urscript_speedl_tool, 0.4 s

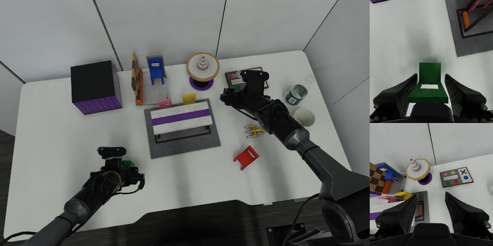R 164 689 379, -21 70 68, 97 21 9, 62. L -204 810 142, 1 94 34, 100 0 -4, 65. Camera 860, 0 93 37, 100 0 0

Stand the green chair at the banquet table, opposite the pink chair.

speedl(in_tool([0.000, 0.000, 0.000, 0.00, 0.00, 0.00]), a=5) # right
rq_move(94) # right
speedl(in_tool([0.000, -0.002, -0.001, 0.00, 0.00, 0.00]), a=5) # left
rq_move(104) # left
